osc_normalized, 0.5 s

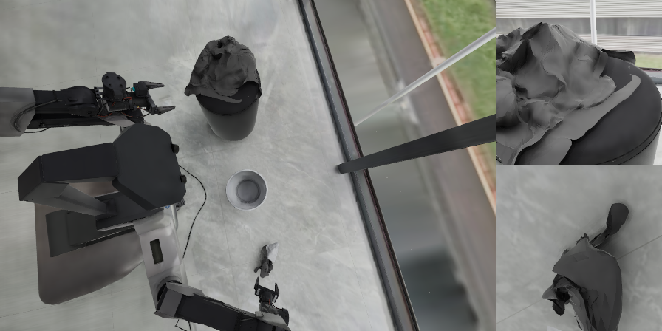R 286 -561 178, 24 27 -93, -79 61 -2, 94. L 145 364 575, 81 20 -55, 19 -98 -8, 95. Camera 331 -94 1205, 5 16 -99, 95 -31 0

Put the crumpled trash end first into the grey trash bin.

[-0.004, -0.007, -0.296, -0.006, 0.012, 0.014, -1.00, 0.000, 0.000, 0.000, 0.000, 0.000, 0.000, -1.00]
